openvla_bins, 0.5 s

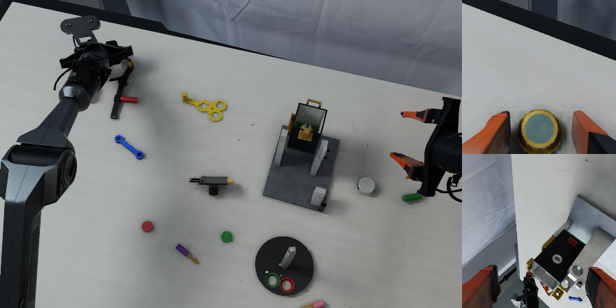R 307 -31 780, -43 -31 85, -14 95 27, 70. L -321 -253 1084, -17 -40 90, 97 -21 10, 48. Camera 895, 0 -42 -91

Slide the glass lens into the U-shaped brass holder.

128 128 128 128 128 128 175 128 128 129 127 129 128 14
